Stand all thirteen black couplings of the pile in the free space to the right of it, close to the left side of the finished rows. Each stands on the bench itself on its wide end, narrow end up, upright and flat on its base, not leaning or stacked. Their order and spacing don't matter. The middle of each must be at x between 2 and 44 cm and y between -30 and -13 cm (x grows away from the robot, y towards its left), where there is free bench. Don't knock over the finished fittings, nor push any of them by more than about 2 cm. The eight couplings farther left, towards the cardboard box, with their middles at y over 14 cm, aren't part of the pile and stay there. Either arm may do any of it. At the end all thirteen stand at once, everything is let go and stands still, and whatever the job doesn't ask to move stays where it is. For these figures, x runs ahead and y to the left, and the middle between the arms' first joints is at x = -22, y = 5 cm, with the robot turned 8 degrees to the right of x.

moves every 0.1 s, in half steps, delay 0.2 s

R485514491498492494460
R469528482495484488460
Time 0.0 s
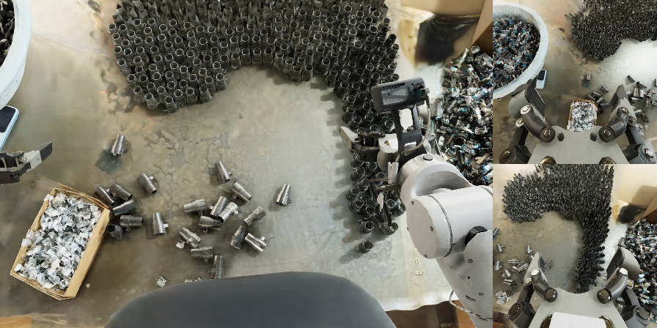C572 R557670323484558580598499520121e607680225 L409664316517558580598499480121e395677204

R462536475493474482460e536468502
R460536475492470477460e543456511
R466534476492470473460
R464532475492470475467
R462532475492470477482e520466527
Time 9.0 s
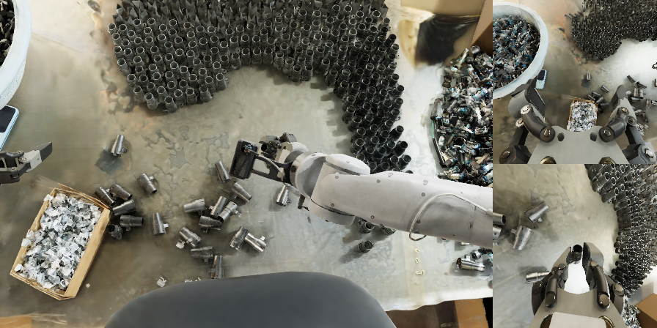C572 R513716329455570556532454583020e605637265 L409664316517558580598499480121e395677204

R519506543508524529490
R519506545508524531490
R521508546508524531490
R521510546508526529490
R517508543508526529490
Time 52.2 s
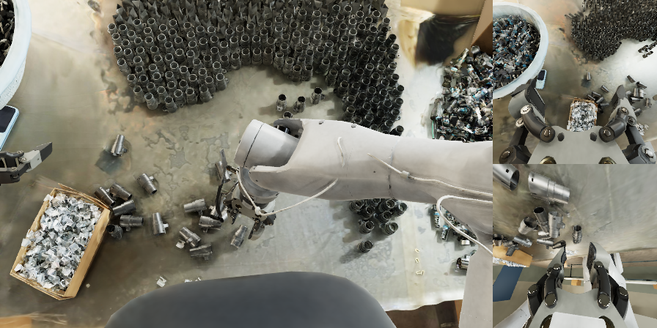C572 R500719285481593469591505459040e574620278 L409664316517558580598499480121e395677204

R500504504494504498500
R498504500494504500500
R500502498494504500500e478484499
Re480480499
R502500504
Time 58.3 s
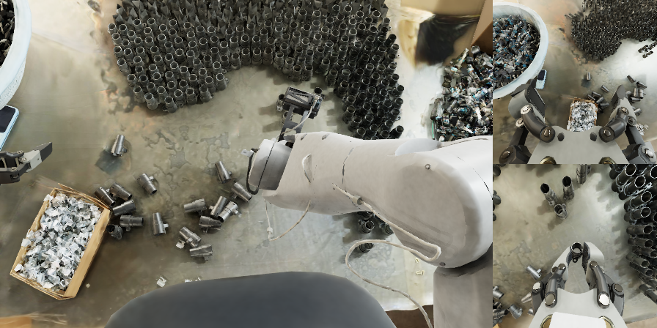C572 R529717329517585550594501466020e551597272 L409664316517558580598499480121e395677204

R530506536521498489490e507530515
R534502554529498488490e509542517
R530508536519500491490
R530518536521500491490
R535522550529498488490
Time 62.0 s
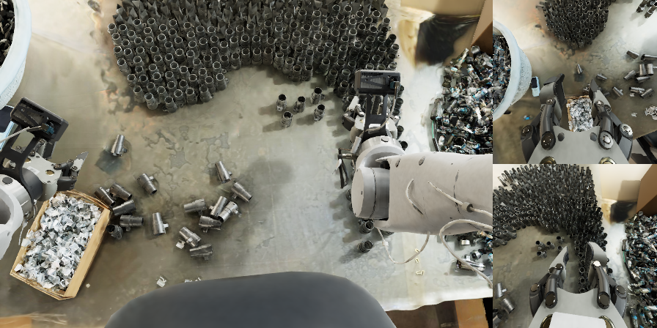C572 R560691343504549587600498497032e574585265 L429676314521569569586520454041e384664206

R570464475500480502500 L553524494495520518500e485472537
R570464475500478502500 L550524495495520520500
R568470477498480500500 L548522495495520518500
R568472477500480500500 L552522496495520516500
R570470477502476500500 L554524496493520518500e509488551
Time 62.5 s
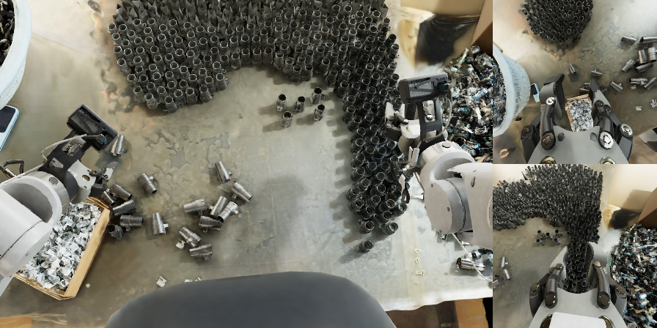C572 R574683336483550585598499520032e585577255 L440682312520576562573530439041e383661214

R567472480500480500500 L550522495493518516500e505482550
R561472484500484498500e538494467 L550522495495520520500
R553470484502482498500e538496467 L563528494494524524500
R541478491502490502500 L553520494495518516500e517488549
R528486498502496500500 L550520495495518514500e515478551
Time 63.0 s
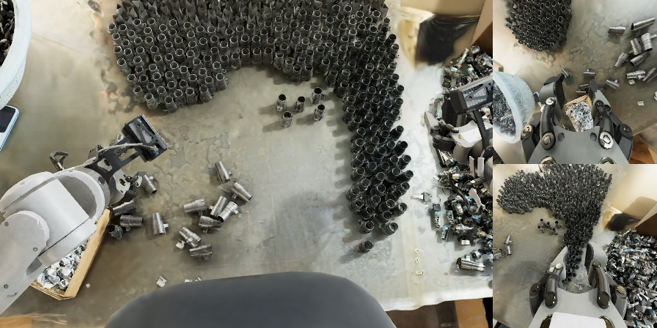C572 R587677330466551579592500540032e592575248 L453688311516583554556537426041e386660226

R516490497500494500500 L550526497493522522500
R512492499 L546522495495518516500
R508494501 L550520495495518516500
L557528494493522522500e534474562
L548520495495518514500e522466554
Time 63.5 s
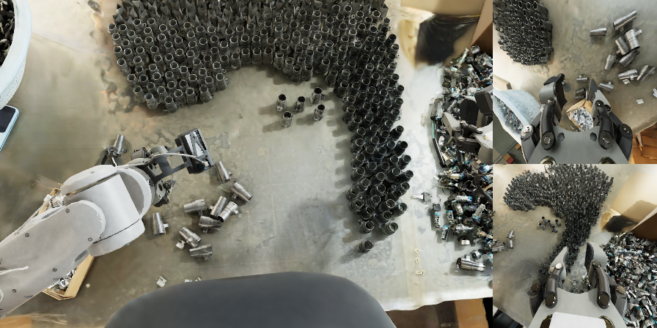C572 R592674329462550577590500544032e596574245 L465694309512587547537540416041e394659239

L542520499497518516500
L552528496493522522500
L547522493495518516500e534458554
L542522499497518518500
L550532497494522524500
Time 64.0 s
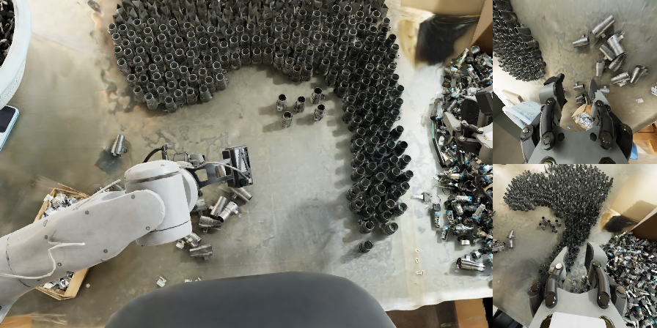C572 R592674329461550577590500545032e596574244 L478701308506592540516538409041e403654252

L546524495495518516500e549464545
L540524499495518518500
L548532499495522522500
L545528493495516516500
L534526494495516518500e554462532
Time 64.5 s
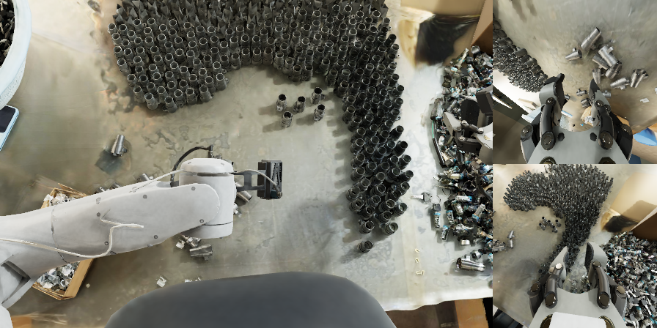C572 R592674329461550577590500545032e596574244 L489708307497594535494535407041e414646263

L532528498492522524500e566454533
L522516501497518518500
L516514503497516516500
L518520499493524522500e557466516
L516514497495516516500e547456517
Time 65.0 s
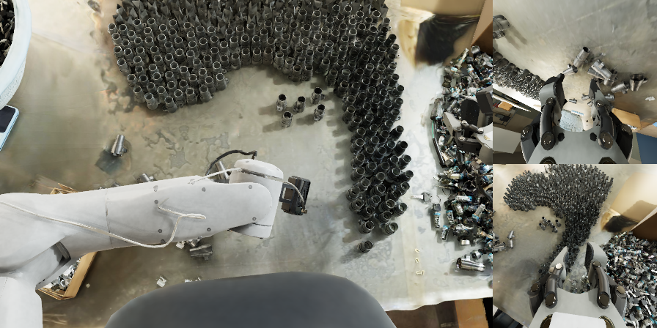C572 R592674329461550577590500545032e596574244 L497714306488594531474527407041e429641269

L508508505499516516500
L508512505495520520500
L510514499495516516500e548472505
L508510501497514516500e548462505
L502506506497516518500
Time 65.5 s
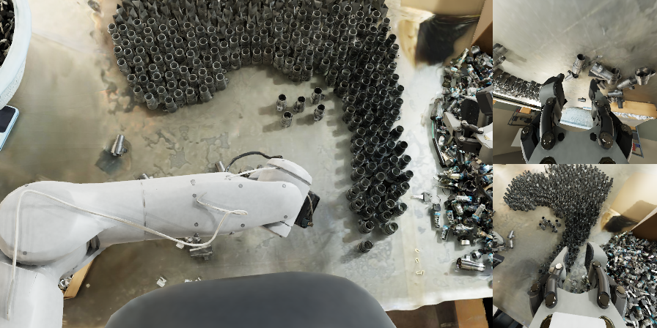C572 R592674329461550577590500545032e596574244 L501718305479594528455516412041e440635271

L506508504497516516500
L504506502497510510500e534472500
L504508498497512512500e542466499
L499504508499516518500
L502506504497512514500
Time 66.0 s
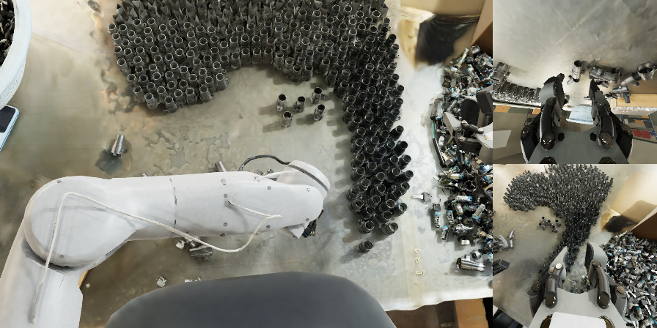C572 R592674329461550577590500545032e596574244 L502720304471592528443507418041e450629272

L502504502497508508500
L500504500498506506500e528472496
Le524470496
L497496508
L498498504
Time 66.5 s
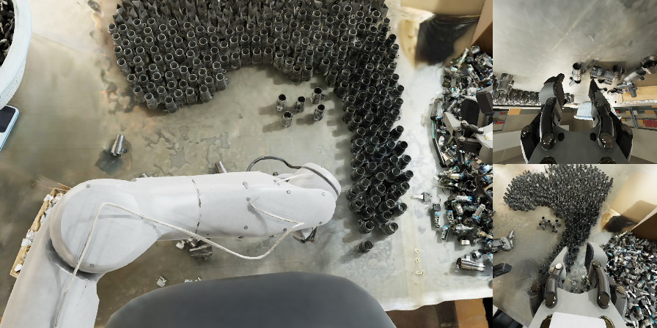C572 R592674329461550577590500545032e596574244 L503722304466590528436499424041e458626271

hold
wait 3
L498518502500504500500
L494534506500508500500
L492544501500506500500
L494544500
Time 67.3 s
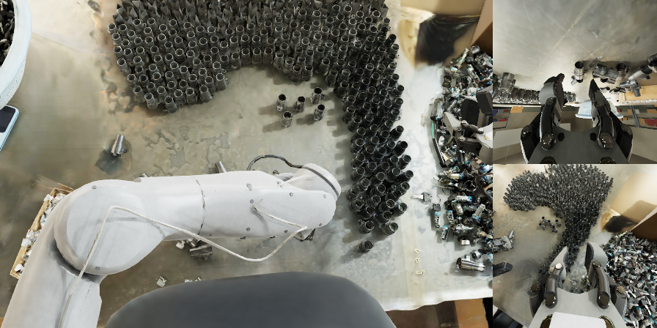C572 R592674329461550577590500545032e596574244 L503723306466589530434500425041e459625271

L498536498
L500526498
L500514498
L498508500
L500504500500500502460
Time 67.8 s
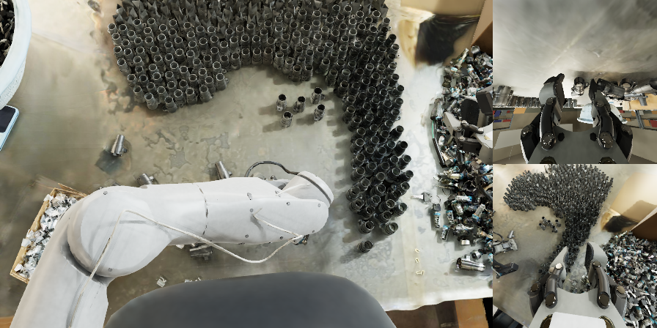C572 R592674329461550577590500545032e596574244 L502731306467589530432500426041e460631270

L500504500500500502460
L500502498500500500473
L498502498500500500482
L498502498498500500482
L498502498498500500482
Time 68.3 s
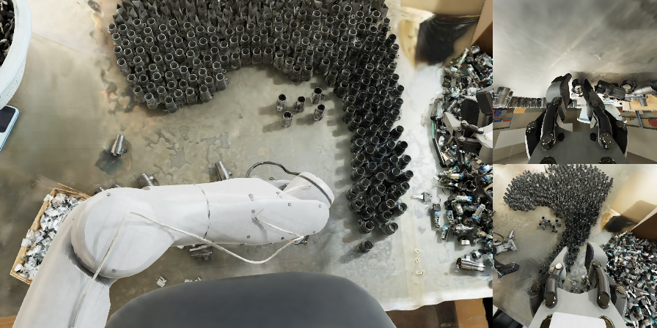C572 R592674329461550577590500545032e596574244 L502732306466589531433500426019e460631270

L500486500
L500470500
L502446504
L502430504
L502452504
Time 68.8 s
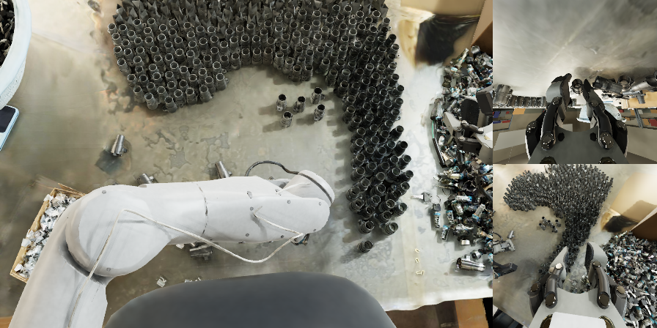C572 R592674329461550577590500545032e596574244 L502728305466589529433499426019e459629270

L502480504
hold
hold
hold
hold
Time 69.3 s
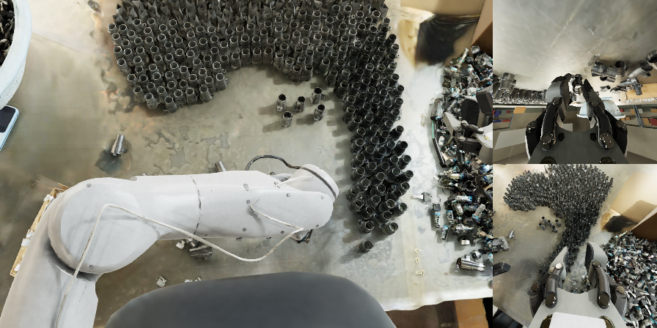C572 R592674329461550577590500545032e596574244 L502721306467589530433499426019e457623271

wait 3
L506496504501496490490
L510492507499490480490
L517490515498484472490
L525490520496482468490
L530492524496482466490
L532494526498482466490
L534494528498480464490
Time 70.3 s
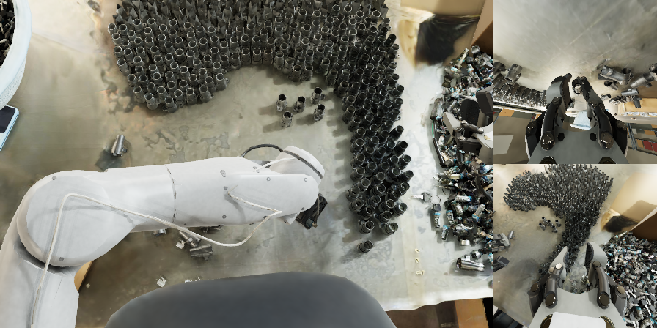C572 R592674329461550577590500545032e596574244 L506719309484595526443512419019e450623272

L534496528496480464490
L532498528496480466490
L532500526496480466490
L534500526496482466490
L532502528496482466490
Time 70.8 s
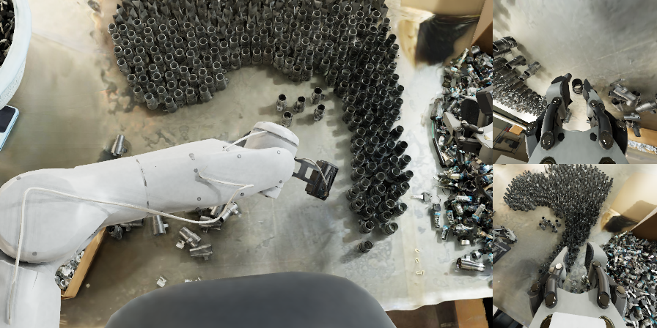C572 R592674329461550577590500545032e596574244 L516718316511597523463526411019e442626273

L532502528496480466490
L532504526496480466490
L534504526496482466490
L532504526496482466490
L530502528496480466490e487548489
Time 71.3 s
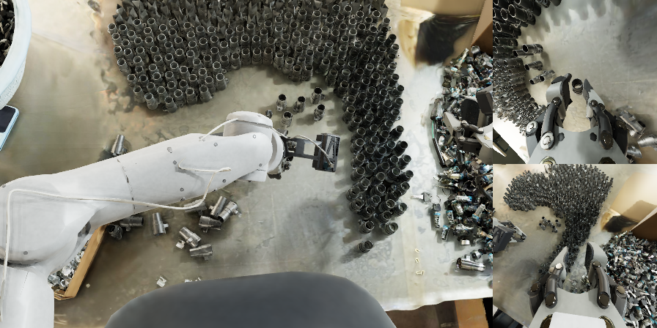C572 R592674329461550577590500545032e596574244 L525717323536590525488531406019e437633272

L530504528496480466490e489552487
L534504526494480464490
L532504526496482464490
L532504526496482466490
L534506524496480466490
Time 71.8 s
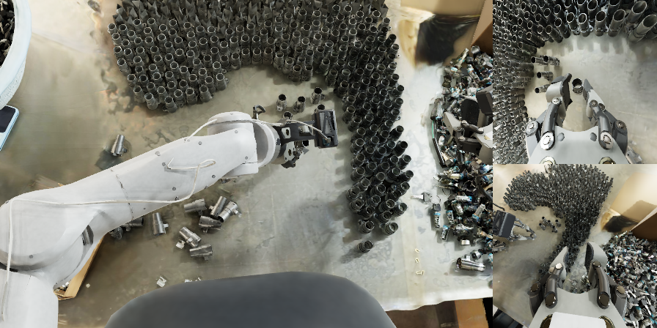C572 R592674329461550577590500545032e596574244 L534717331559575531514529405019e435644269

L536504525496480466490
L535504522494482466490
L534508524494482466490
L534514526496482466490
L531528520496484472490
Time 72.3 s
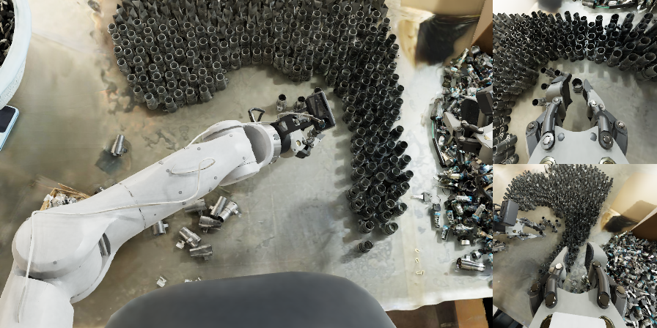C572 R592674329461550577590500545032e596574244 L543716338573555540537518409019e439653265

L523538516496486476490
L516534507497492488490
L508530503
L506516500
L504514498
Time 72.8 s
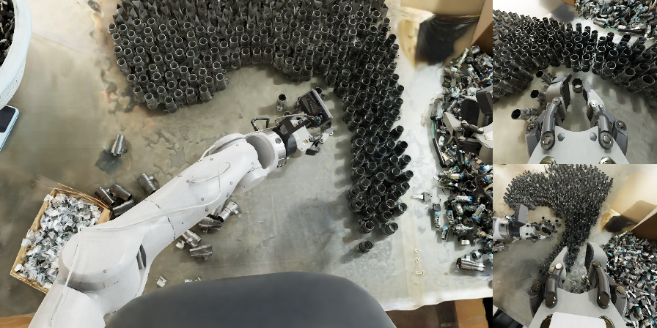C572 R592674329461550577590500545032e596574244 L548722343578541548549508413019e450661261

L502508498500500500514
L502506496500502500513
L497490492500502500511
L491474489
L483446489
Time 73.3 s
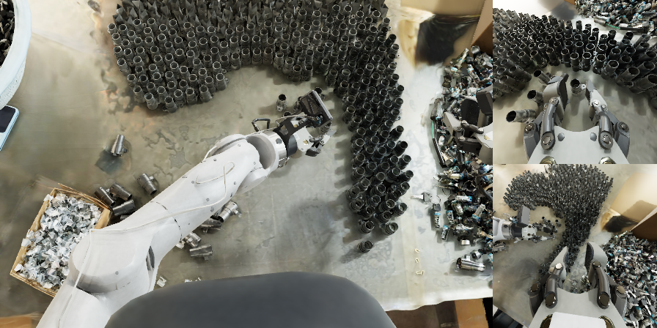C572 R592674329461550577590500545032e596574244 L548723343578541548549508413029e452661260

L479426487
L489448491e450498501
L498480496e484508495
hold
hold
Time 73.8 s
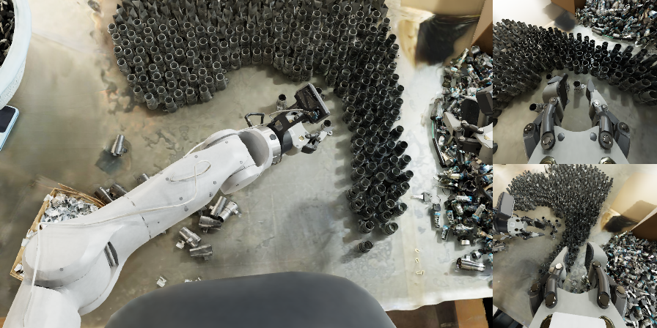C572 R592674329461550577590500545032e596574244 L545712341578541548549508413030e439659262

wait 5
L486500493508508503510
L473500486516516507510
L461502485521522509506
L465498482523526510500
L463500483525526512500
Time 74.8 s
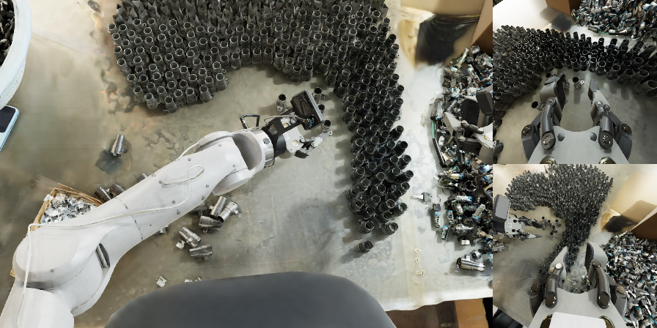C572 R592674329461550577590500545032e596574244 L542712338581539544541515410039e435659262

L465500484527528512500
L465502484525528512500
L465502484525528514500
L463500485527528514500
L463500483527528512500
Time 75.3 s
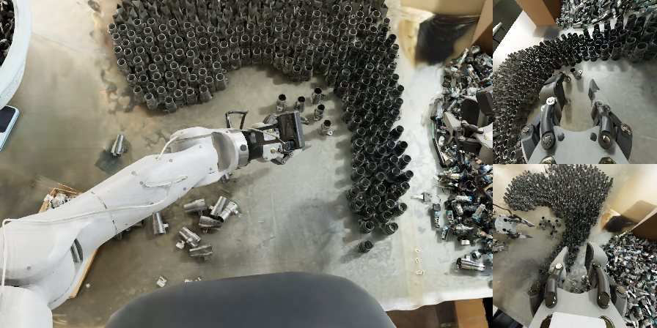C572 R592674329461550577590500545032e596574244 L533712333587539531516539409040e427654263

L463502483525526512500
L465502484525528512500
L465500484525528512500
L463502487525526512500
L463500485525528512500
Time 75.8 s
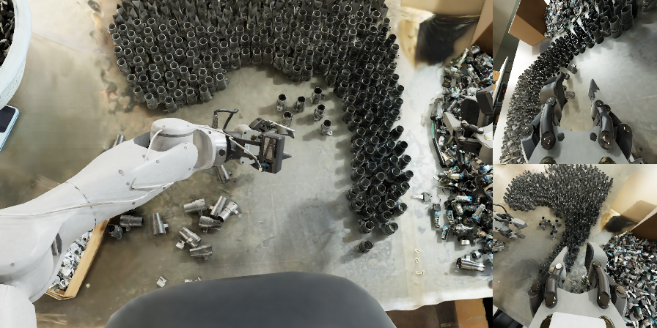C572 R592674329461550577590500545032e596574244 L525712328589542518488560421040e422648265

L463500483527528512500
L463500485527528512500e484484501
L463502483525528512500e486486499
L467498486525526510500
L465500486525526512500
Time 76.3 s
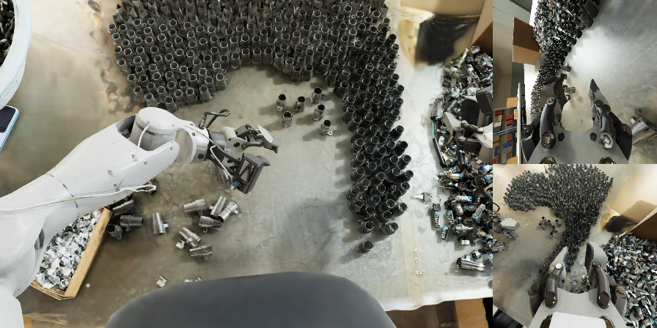C572 R592674329461550577590500545032e596574244 L516713324587548506463574443040e419643266

L465502482525528512500
L465500484525528512500
L463502483525528512500
L463500483525528512500
L463502481525528512500
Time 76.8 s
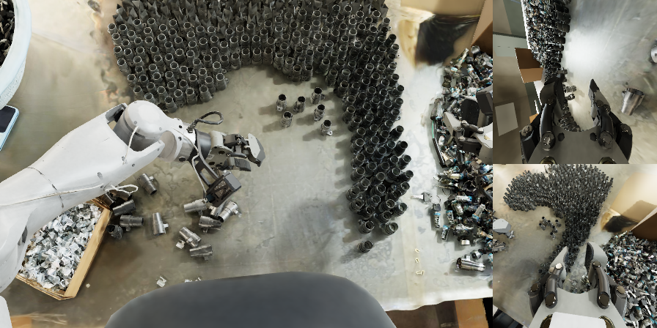C572 R592674329461550577590500545032e596574244 L507713319583556496445579473040e416637266

L465502484525528512500
L465502482525528512500
L465502482525530512500
L463502483525528512500
L463502483525528512500
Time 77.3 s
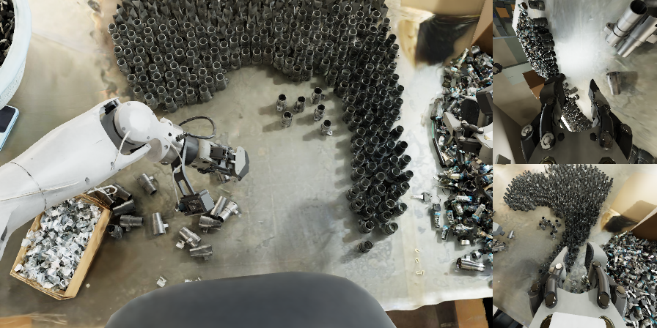C572 R592674329461550577590500545032e596574244 L498714315575566490435575507040e412631266

L463502483525528512500
L465502484525528512500
L465502482525528512500
L465504482525528510500
L465504482525528510500e477482486
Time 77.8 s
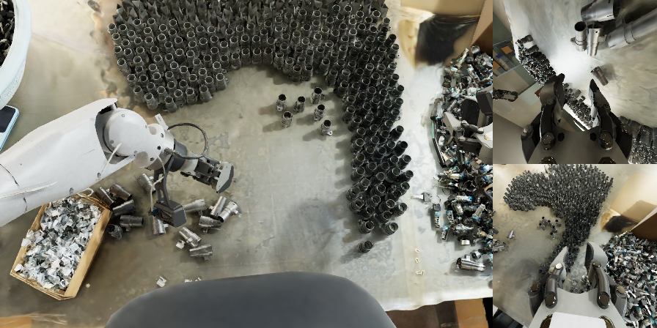C572 R592674329461550577590500545032e596574244 L489715310564576489434562541040e408624265

L463506481525528512500
L467504482525528510500
L467504482525528512500
L467506482523528512500
L469506484523528510500
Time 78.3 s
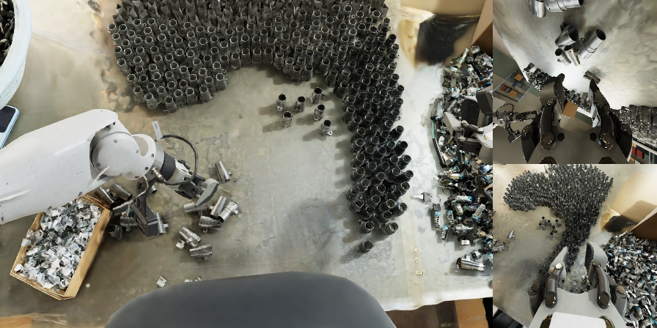C572 R592674329461550577590500545032e596574244 L480717306554584493443543570040e403619262

L481506491514516507500
L485506491514516507500
L482506493519522509500e510464503
L485506491514516507500e518458505
L484506493514516507500
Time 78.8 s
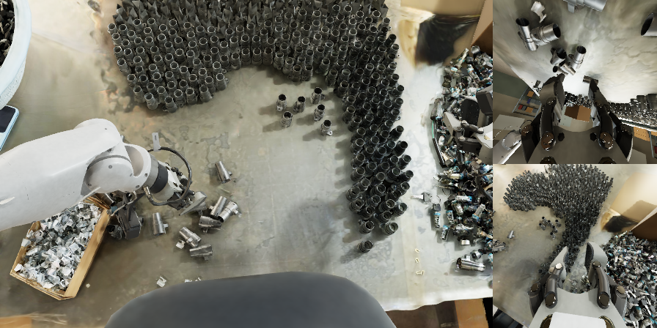C572 R592674329461550577590500545032e596574244 L475718303546589498456525586040e401614260

L486506493516518507500
L488506493516516507500e547442513
L490504495510512507500e553446516
L484506497509514511500
L488508497515518509500
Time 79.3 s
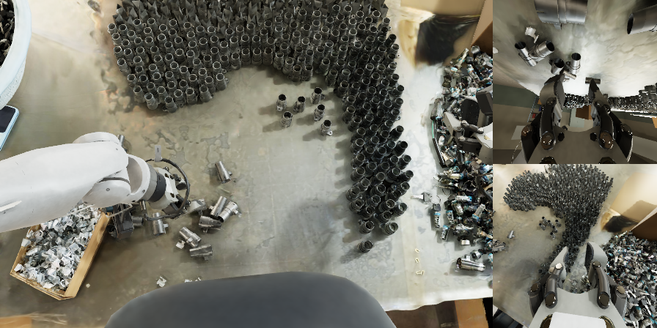C572 R592674329461550577590500545032e596574244 L473720302543590504468511594040e408604262

L488506495511514509500e579450513
L484504495507510509500
L490502501508506505500
L494502498
L496502500e518492501
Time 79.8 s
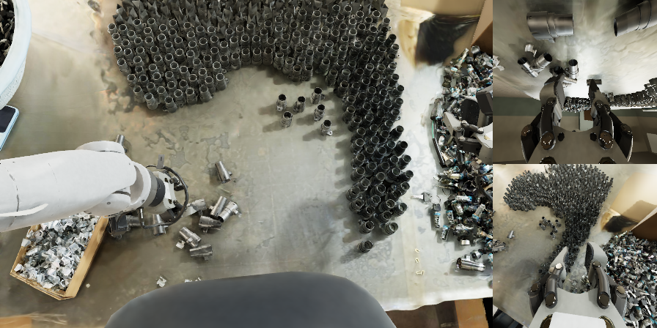C572 R592674329461550577590500545032e596574244 L471721301539592508478501597040e422594264

Le514496501
hold
hold
hold
hold
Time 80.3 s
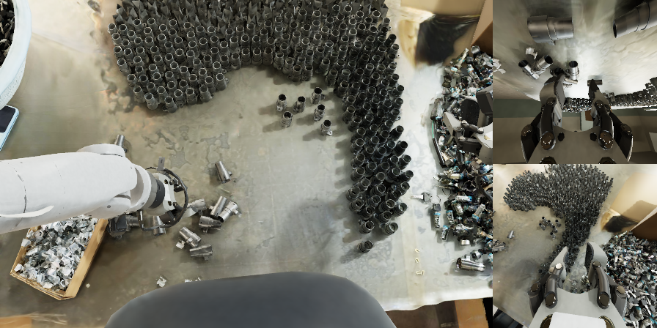C572 R592674329461550577590500545032e596574244 L471721301538592509479499598040e425593265

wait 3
L502518494500498500491
L503536490500496500491
L503546488498498502494e541524519
L500546494e553522520
L496536498
L496528496
L500516498e538506507
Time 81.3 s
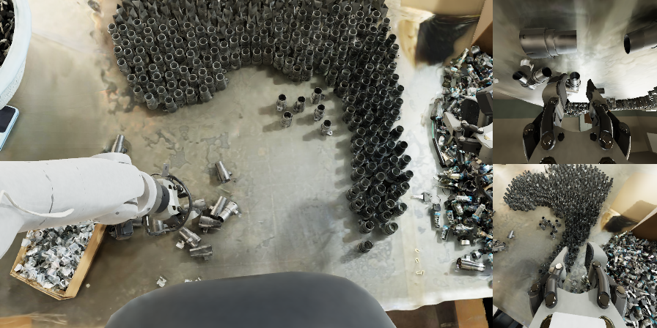C572 R592674329461550577590500545032e596574244 L471729300537592510477499597031e431597268

L500510498e550500505
L496506500500500502469
L496502500500500500469
L498500500500500500482
L498500500500500500482
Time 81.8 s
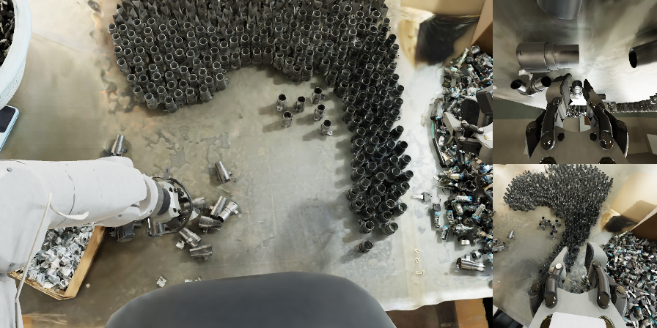C572 R592674329461550577590500545032e596574244 L471732300537592509477500597019e438599269

L498500500500500500482
L500500500
L500484500
L500470500
L500448502e533450480
L502432500e542438473
L498456502
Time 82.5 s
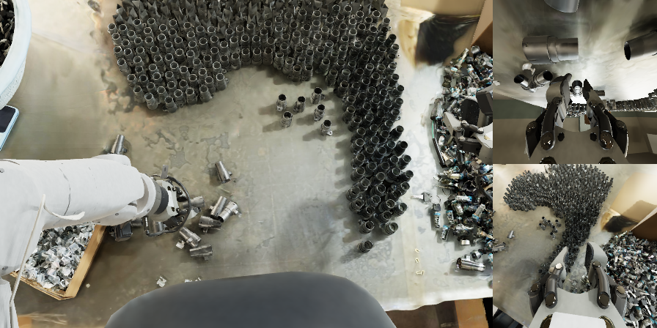C572 R592674329461550577590500545032e596574244 L471728300538592509476500597019e438596268

L498484504
hold
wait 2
L504496500492492497490
L508492503484484495490
L517490511480478493490
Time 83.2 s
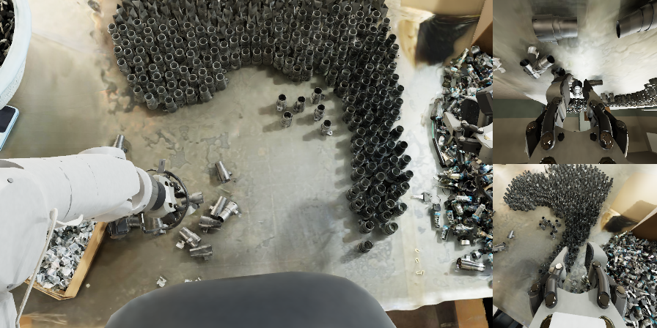C572 R592674329461550577590500545032e596574244 L471721300538592509476501597019e443589265

L523490514477476490490e504514506
L529490518475474490490e505518508
L529494520474474492490
L533496518475474490490
L535496518475474490490
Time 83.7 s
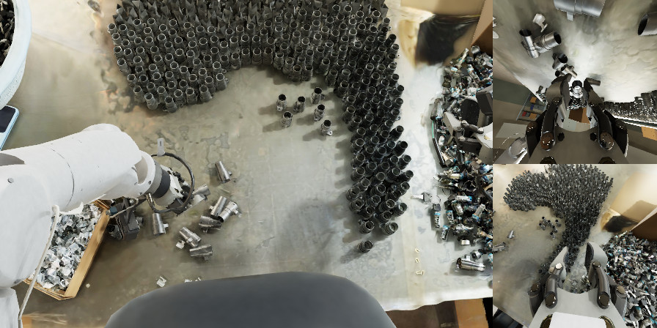C572 R592674329461550577590500545032e596574244 L476718302543590498456523587019e442591266

L533498518474474492490
L533500518475474490490
L535500516475474490490e469542514
L533502516475474490490e461544513
L537498519475472488490
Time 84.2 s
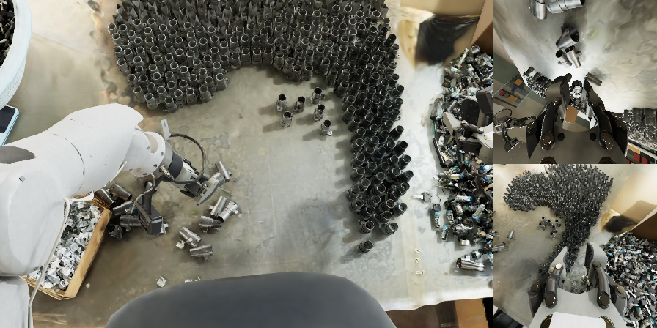C572 R592674329461550577590500545032e596574244 L483718306551585488440545566019e441599269

L535500518475472490490
L535500518473474490490
L533500518473474488490
L533502518475472488490
L533502516475472490490
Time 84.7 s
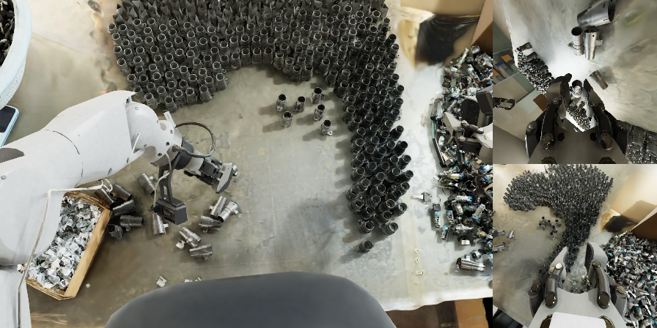C572 R592674329461550577590500545032e596574244 L492717311562577482432563536019e436610271

L533500516475472490490
L533500516475472490490
L531500516473474490490
L533500516473474488490
L533500518475472488490
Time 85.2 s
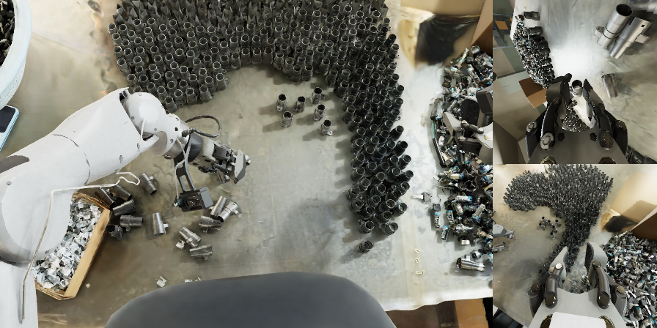C572 R592674329461550577590500545032e596574244 L500717315572567482432573502019e434620272

L533502516473472490490
L533500516473474490490
L535500516475474490490
L533500514475474490490
L533500516473474490490
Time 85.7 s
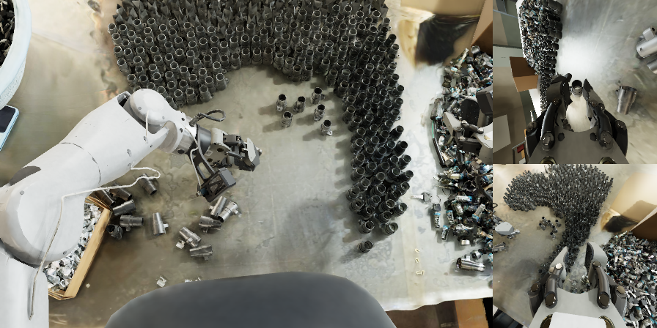C572 R592674329461550577590500545032e596574244 L507717320581557486442575468019e435630272

L533500516473472490490
L535500516475472490490e496532494
L533500514475474490490e496530494
L531496518473472488490
L531498518473472488490
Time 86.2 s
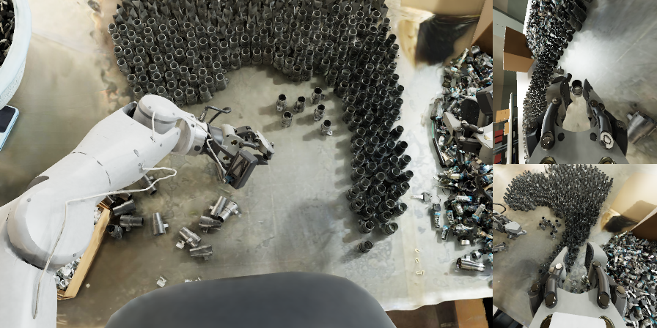C572 R592674329461550577590500545032e596574244 L516717324588548495459567438019e436637271

L533500516475474490490
L533500514475474490490
L533498516473472490490
L533500514473474490490
L533500512473474488490
